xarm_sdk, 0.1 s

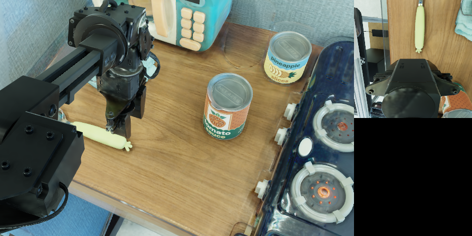R 276 58 88, -19 -2 -98, 98 11 -19, 32. Camera 33 -148 594, 46 25 -85, 48 -88 0
arm.set_servo_cartesian([276.3, 58.4, 87.7, -169.0, -0.2, 96.5])
arm.set_gripper_position(527)

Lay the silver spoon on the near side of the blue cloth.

arm.set_servo_cartesian([275.9, 55.2, 89.2, -168.7, 0.4, 95.6])
arm.set_gripper_position(549)
